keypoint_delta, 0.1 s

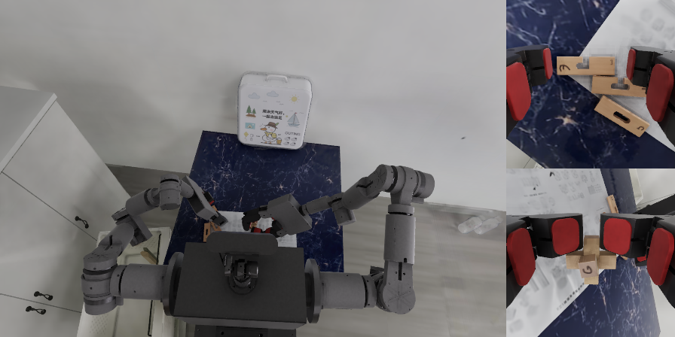R -19 1250 462, -77 63 -5, -60 -70 39, 2. L -167 1289 572, 26 95 16, 50 1 -86, 106. Camera 1333, 1 84 54, 100 -1 0

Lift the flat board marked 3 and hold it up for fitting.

R500511506486485503497496511 L502499499501499501500499501
